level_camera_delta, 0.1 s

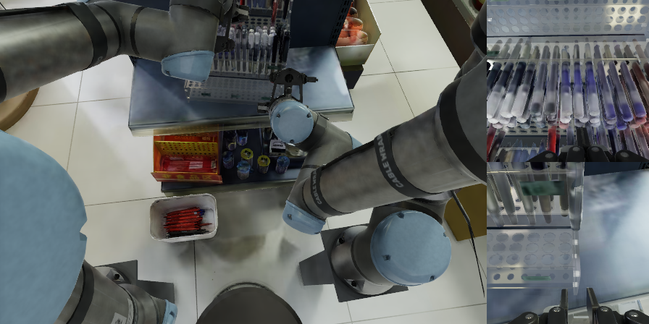R 108 664 484, 6 74 67, 100 -1 -9, 22. L -46 467 588, 5 79 61, -100 0 9, 1. Camera 1250, 0 91 42, 100 0 0

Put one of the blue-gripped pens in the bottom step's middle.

R500505509500500500501 L500500500
